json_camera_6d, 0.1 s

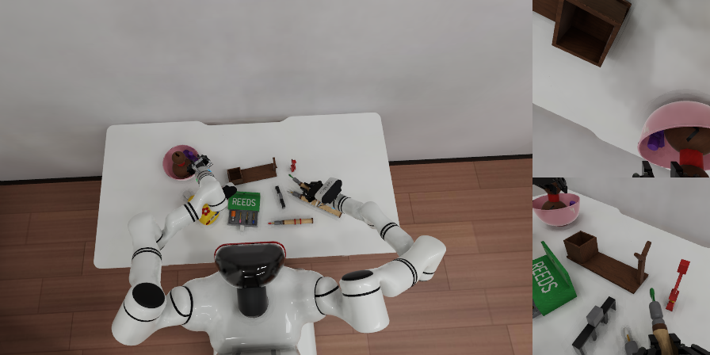R 152 38 1280, -54 -26 80, 64 -74 19, 16. L -268 -67 1251, -35 -40 84, -80 60 -5, 25. Camera 1300, 0 -30 -95
{"right": {"position": [0.152, 0.038, 1.280], "rotation": [-0.541, -0.616, -0.572, 0.641, -0.743, 0.193], "gripper": 0.016}, "left": {"position": [-0.268, -0.067, 1.251], "rotation": [0.489, 0.689, 0.535, -0.797, 0.602, -0.047], "gripper": 0.025}}

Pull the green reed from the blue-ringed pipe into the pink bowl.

{"right": {"position": [0.132, 0.042, 1.271], "rotation": [-0.538, -0.603, -0.589, 0.632, -0.751, 0.191], "gripper": 0.000}, "left": {"position": [-0.259, -0.069, 1.241], "rotation": [0.534, 0.684, 0.497, -0.779, 0.627, -0.026], "gripper": 0.025}}
